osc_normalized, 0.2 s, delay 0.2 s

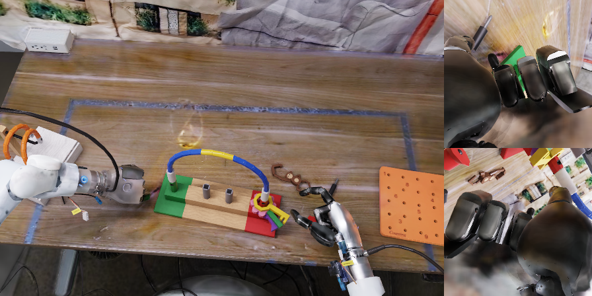R 433 -186 127, 44 86 -24, -90 43 -11, 39, tips -3 -137 245, -3 -188 245, 9 -146 145, 33 -145 138, 48 -147 128. L 475 246 35, 48 11 -87, 20 -98 -1, 28, tips -37 150 231, -36 187 231, -13 155 133, 7 158 128, 24 168 121. Camera -8 -32 1105, 51 4 -86, 8 -100 0

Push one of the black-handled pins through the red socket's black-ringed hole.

[0.000, 0.000, 0.000, 0.000, 0.000, 0.000, 0.10, 0.000, 0.000, 0.000, 0.000, 0.000, 0.000, 0.000, 0.000, 0.000, 0.000, 0.000, 0.000, 0.000, 0.000, 0.000, 0.006, 0.001, -0.031, 0.000, 0.000, 0.000, 0.35, 0.000, 0.000, 0.000, 0.000, 0.000, 0.000, 0.000, 0.000, 0.000, 0.000, 0.000, 0.000, 0.000, 0.000, 0.000]
